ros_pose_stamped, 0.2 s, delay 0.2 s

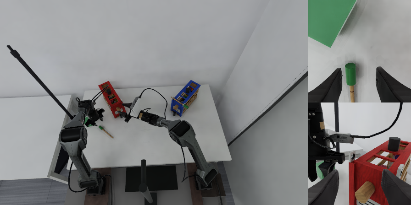R 405 162 155, 42 91 -3, 91 -42 4, 50. L 371 335 53, 2 -1 -100, 76 -65 3, 39. Camera -150 -37 1032, 56 -1 -83, -4 -100 -2
right_pose: {position: {x: 0.4055, y: 0.1616, z: 0.1552}, orientation: {x: -0.597, y: -0.396, z: -0.595, w: 0.364}}
right_gripper: {position: 0.0500}
left_pose: {position: {x: 0.3706, y: 0.3345, z: 0.0534}, orientation: {x: 0.908, y: 0.418, z: 0.008, w: 0.010}}
left_gripper: {position: 0.0394}

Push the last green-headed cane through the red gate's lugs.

right_pose: {position: {x: 0.4156, y: 0.1738, z: 0.1379}, orientation: {x: -0.605, y: -0.378, z: -0.591, w: 0.376}}
right_gripper: {position: 0.0498}
left_pose: {position: {x: 0.3574, y: 0.3325, z: 0.0678}, orientation: {x: 0.908, y: 0.419, z: -0.003, w: 0.005}}
left_gripper: {position: 0.0395}
